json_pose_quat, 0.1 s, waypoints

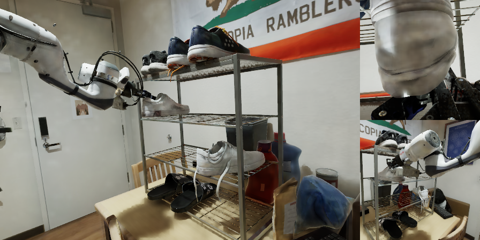R 685 183 524, 93 -8 -36, 11 99 8, 11. Camera 84 -655 524, 68 73 -12, 73 -68 -7
{"arm": {"position": [0.685, 0.183, 0.524], "rotation": [0.565, 0.070, 0.822, 0.001], "gripper": 0.011}}

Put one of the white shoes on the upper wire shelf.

{"arm": {"position": [0.693, 0.184, 0.524], "rotation": [0.569, 0.064, 0.820, 0.010], "gripper": 0.000}}
